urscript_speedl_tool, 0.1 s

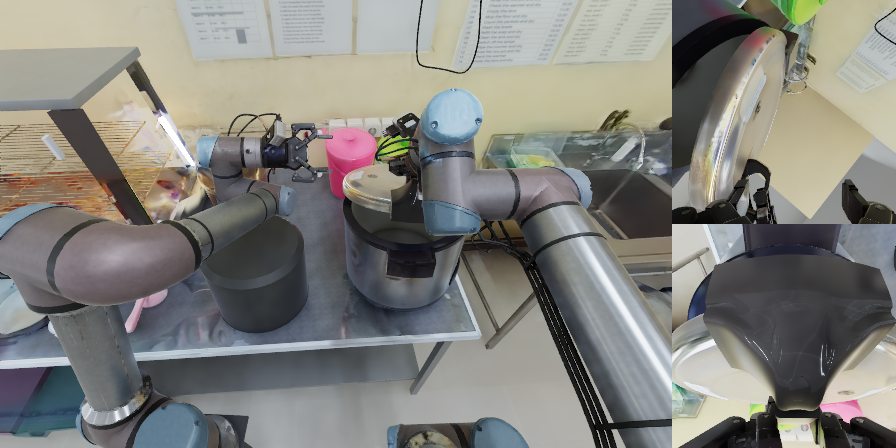R 185 426 571, 10 77 63, -99 6 8, 29. L -12 428 658, 99 9 10, 1 -79 62, 80. Camera 916, 0 72 69, 100 0 0

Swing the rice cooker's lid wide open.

speedl(in_tool([-0.050, 0.000, -0.015, 0.03, 0.15, -0.02]), a=5) # right
rq_move(255) # right
speedl(in_tool([0.000, 0.000, 0.000, 0.00, 0.00, 0.00]), a=5) # left
rq_move(23) # left
